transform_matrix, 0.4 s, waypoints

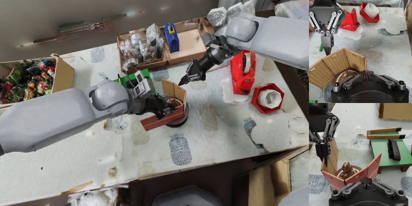R 520 -171 174, 4 70 -71, 100 -6 0, 0. L 422 -125 176, 2 -62 -79, -100 -3 0, 4. Camera 137 -56 851, 45 0 -89, -27 -95 -14
right matrix: 0.045 0.998 0.042 0.520 0.709 -0.061 0.703 -0.171 0.704 -0.002 -0.710 0.174; gripper: 0.000
left matrix: 0.024 -0.999 0.022 0.422 -0.785 -0.032 -0.618 -0.125 0.619 -0.003 -0.786 0.176; gripper: 0.004

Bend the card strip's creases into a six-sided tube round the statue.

right matrix: 0.046 0.998 0.045 0.528 0.708 -0.064 0.704 -0.169 0.705 0.000 -0.709 0.174
left matrix: 0.025 -0.999 0.021 0.422 -0.786 -0.032 -0.617 -0.125 0.618 -0.001 -0.787 0.176; gripper: 0.000
